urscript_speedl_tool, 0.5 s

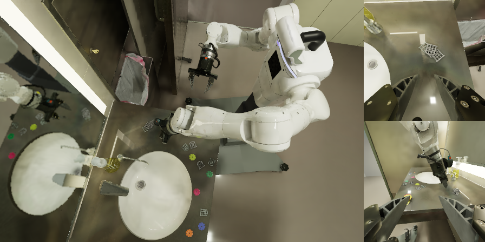R 82 929 464, -26 26 -93, -96 0 27, 58. L -97 1030 284, -41 90 12, 24 -2 97, 42. Camera 1071, 0 95 31, 100 0 0

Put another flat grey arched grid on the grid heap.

speedl(in_tool([0.000, 0.000, 0.000, 0.00, 0.00, 0.00]), a=5) # right
rq_move(82) # right
speedl(in_tool([-0.125, -0.024, -0.058, 0.18, 0.02, -0.36]), a=5) # left
rq_move(130) # left
